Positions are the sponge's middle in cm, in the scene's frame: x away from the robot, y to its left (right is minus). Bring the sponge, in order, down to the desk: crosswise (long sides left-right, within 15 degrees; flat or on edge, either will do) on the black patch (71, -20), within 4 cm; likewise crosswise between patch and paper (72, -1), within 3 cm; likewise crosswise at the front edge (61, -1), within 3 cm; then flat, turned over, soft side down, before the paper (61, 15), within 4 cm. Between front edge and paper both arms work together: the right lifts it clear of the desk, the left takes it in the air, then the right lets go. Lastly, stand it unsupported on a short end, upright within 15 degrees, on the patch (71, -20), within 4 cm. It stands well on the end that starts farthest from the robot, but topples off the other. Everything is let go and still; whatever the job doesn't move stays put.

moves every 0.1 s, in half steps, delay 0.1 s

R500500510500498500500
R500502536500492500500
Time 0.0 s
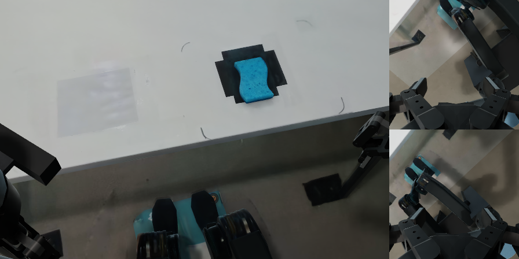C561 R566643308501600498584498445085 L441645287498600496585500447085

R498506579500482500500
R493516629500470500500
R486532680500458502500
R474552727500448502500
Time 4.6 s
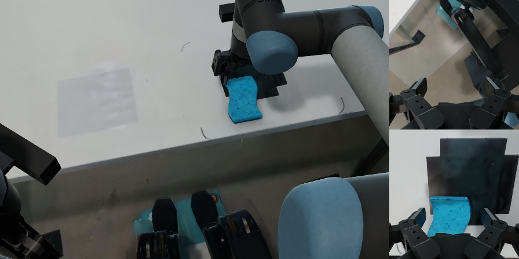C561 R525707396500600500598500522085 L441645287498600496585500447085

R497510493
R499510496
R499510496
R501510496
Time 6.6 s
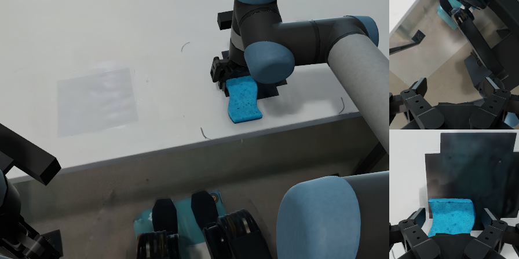C561 R524712396500600500598500522085 L441645287498600496585500447085

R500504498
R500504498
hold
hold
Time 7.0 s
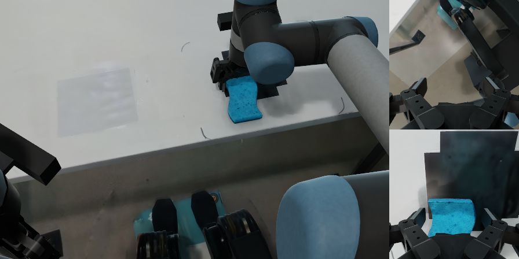C561 R524712396500600500598500522085 L441645287498600496585500447085

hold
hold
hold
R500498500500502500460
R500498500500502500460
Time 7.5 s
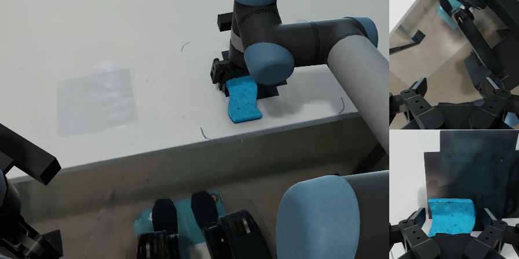C561 R524713395500600500598500522085 L441645287498600496585500447085

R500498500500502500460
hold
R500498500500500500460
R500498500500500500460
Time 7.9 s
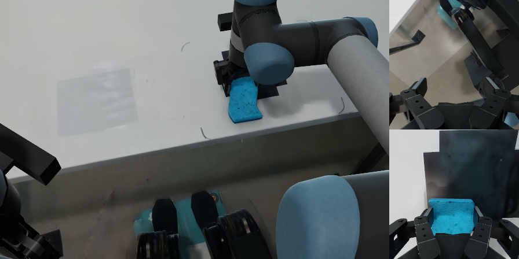C561 R524713395500600500598500521057 L441645287498600496585500447085

R500498500500500500460
R500498500500500500460
R502494502500504500490 L500500502
R504488503500510500490 L502500502
R511482508500524500490 L503502507502500498500
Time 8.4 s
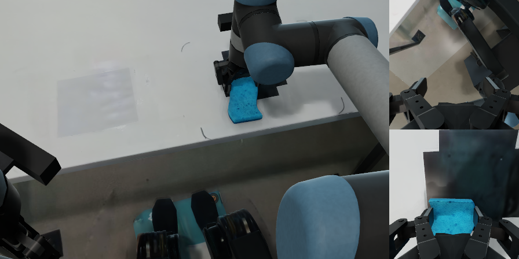C561 R524713395500600499598500521056 L441645287498600496585500447085

R518478513502536500490 L504504511503502496500
R525478517502548500490 L507506518505502493500
R531480520502558500490 L508508522508504491500
R535484520502562500490 L510510526510504492500
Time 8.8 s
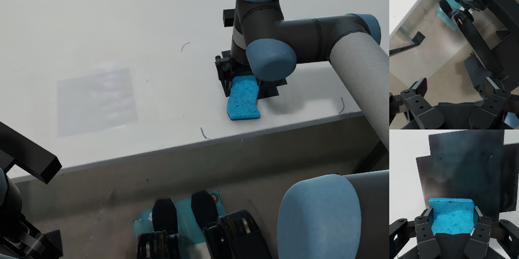C561 R526711396500600499600500508056 L441645288499600497585499447085

R537488521502566500490 L511510530510504490500
R537490521502568500490 L511510532510504490500
R535494518500568500490 L512510535510504488500
R535496518500568500490 L512512535512504488500
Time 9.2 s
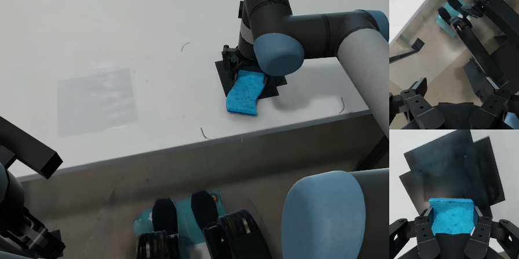C561 R529710398500600500598500481056 L443646291503600501584498445085

R536498516500568500490 L512512535512504488500
R534500516500568500490 L512512535512504488500
R534502514500570500490 L512512537512504488500
R532504514500570500490 L512512537512504488500
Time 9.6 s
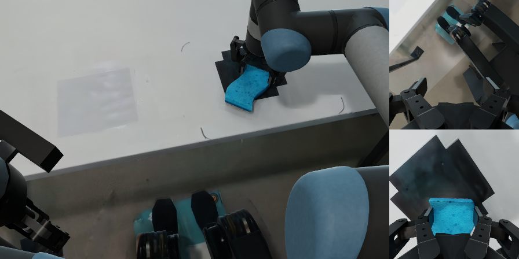C561 R533709400500600500591500458056 L444647295507600505583497444085

R532504512500570500490 L512512537512504488500
R532506512500568500490 L512512535510504488500
R530508512500568500490 L512512535510504488500
R528510511500568500490 L512512535510506488500
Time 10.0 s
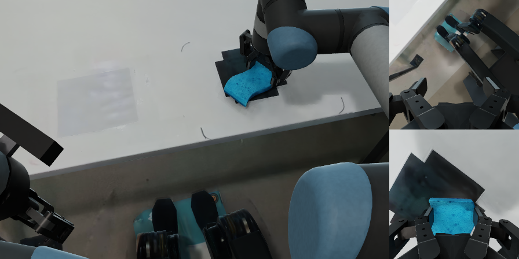C561 R536710401500600499573500431056 L446649299513599510581496442085

R528512511500568500490 L512512535512506488500
R527514511502568500490 L512512537512506488500
R527516511502568500490 L512512537512504488500
R523516510502560500490 L512512537512504488500
